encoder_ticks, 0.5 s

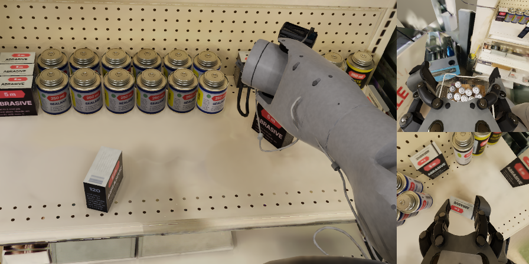R joints -97 95 58 -93 118 43 24, 391 -565 110, 16 -68 -71, -98 -21 -1, 55. L joints 92 -29 -159 -113 -12 -15 -78, 360 444 180, 88 -38 -27, -40 -92 0, 121. Camera 145 136 706, 38 -59 -72, -78 -62 9
947,3133,2703,989,3396,2534,2320,55,3098,1719,234,767,1916,1875,1156,121

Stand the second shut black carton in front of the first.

797,3142,2575,1200,3430,2701,2578,119,3098,1719,234,767,1916,1875,1156,121
